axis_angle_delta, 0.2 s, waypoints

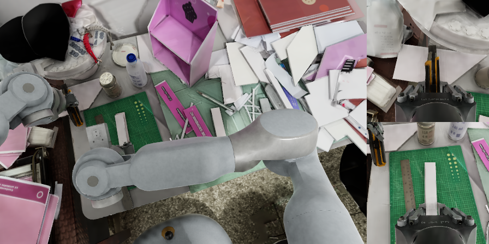R 460 -4 41, 40 -5 -92, -12 -99 0, 24. L 644 120 45, 36 4 -93, 13 -99 0, 31. Camera 243 -123 766, 29 -11 -95, -34 -94 0

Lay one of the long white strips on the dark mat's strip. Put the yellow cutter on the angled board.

right position: 0.2 -0.1 -0.1; rotation: -0.73 -0.58 -0.36 0.3; gripper: 1.2
left position: 0.0 0.0 0.0; rotation: 0.01 0.76 -0.65 0.2; gripper: 2.0
